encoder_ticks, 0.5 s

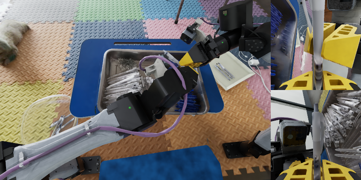R joints 36 107 114 -47 -65 39, 269 -18 150, -27 92 -28, 31 -19 -93, 7. L joints -68 88 84 -8 -17 -87, 231 -33 143, 63 -75 -21, 5 -23 97, 7. Camera 20 170 474, 45 -8 -89, -9 -99 5
2457,3266,3348,1510,1314,2487,7,1279,3055,3005,1954,1851,1055,7

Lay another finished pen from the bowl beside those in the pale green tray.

2457,3266,3351,1504,1314,2487,0,1272,3026,2986,1944,1843,1053,23
